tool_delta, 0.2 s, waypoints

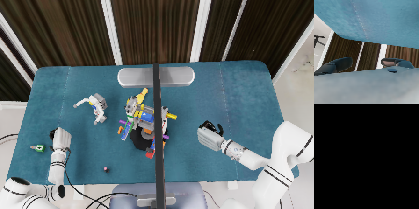R 224 980 452, 29 60 74, -95 24 19, 49, tips -11 92 128, -26 131 150, -24 69 86, -40 74 74, -55 78 62. L -497 1142 449, -69 68 25, 32 -2 95, 57, tips -11 86 131, 2 136 152, 10 72 83, 28 75 80, 45 79 71. Camera 1238, -1 87 49, 100 1 0

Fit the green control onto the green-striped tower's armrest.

R500500500500500500506t500501499i500499500 L503480532505500496498
